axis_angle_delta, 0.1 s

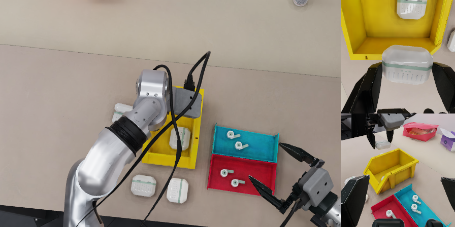R 281 -145 200, 55 81 -22, 82 -57 -1, 81. L 361 84 133, -1 -2 -100, -100 -5 1, 55. Camera 107 15 1005, 29 4 -96, 15 -99 0

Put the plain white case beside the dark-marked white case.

right position: 0.0 0.0 0.0; rotation: -0.16 0.91 0.40 0.1; gripper: 8.2
left position: -3.5 2.3 -0.3; rotation: -0.04 1.00 -0.02 10.1; gripper: 4.8
